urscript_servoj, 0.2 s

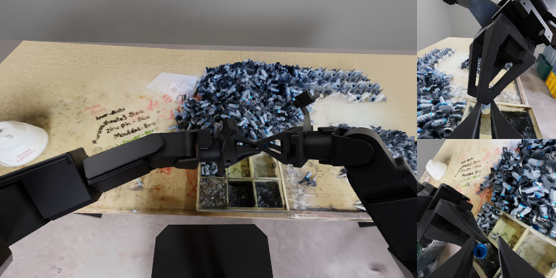R joints 3 31 16 -124 -63 -4 64, 416 -110 178, 35 73 -59, 53 -67 -52, 29. L joints 30 -28 -68 100 38 -22 -6, 407 -90 167, 8 -99 -14, -100 -8 2, 11. Torso joints 17. Base. Camera 216 25 559, 49 -1 -87, -1 -100 1
servoj([0.0449, 0.5427, 0.2770, -2.1704, -1.0973, -0.0626, 1.1127]) # right
rq_move(180) # right
servoj([0.5214, -0.4808, -1.1880, 1.7510, 0.6578, -0.3875, -0.1016]) # left
rq_move(228) # left
set_torso([0.017])
set_base([0.000, 0.000, 0.0000])

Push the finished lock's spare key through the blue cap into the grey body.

servoj([0.0272, 0.5939, 0.2672, -2.1757, -1.1332, -0.0026, 1.1468]) # right
rq_move(177) # right
servoj([0.5249, -0.4935, -1.1870, 1.7366, 0.6570, -0.3853, -0.1071]) # left
rq_move(245) # left
set_base([0.000, 0.000, -0.0001])
